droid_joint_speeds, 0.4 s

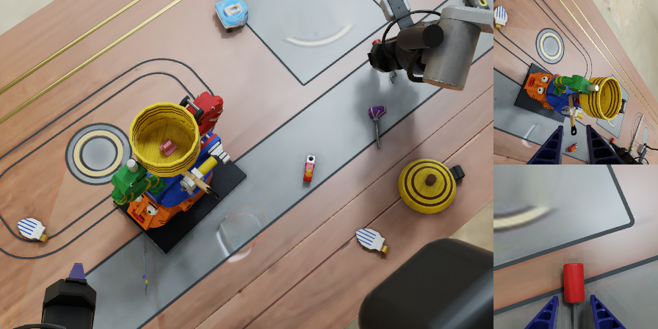R joints -66 -88 72 -96 -69 47 -34, 485 -440 22, 53 -15 -84, -29 -96 -1, 29. L joints -41 85 24 -120 98 89 -1, 396 247 365, 70 -34 -63, 38 -57 73, 22. Camera 142 183 1201, 26 -21 -94, -63 -78 0

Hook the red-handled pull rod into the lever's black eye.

[0.01, 0.08, 0.01, 0.11, 0.01, -0.04, -0.03, 0.72, 0.00, 0.00, 0.00, 0.00, 0.00, 0.00, 0.00, 0.80]
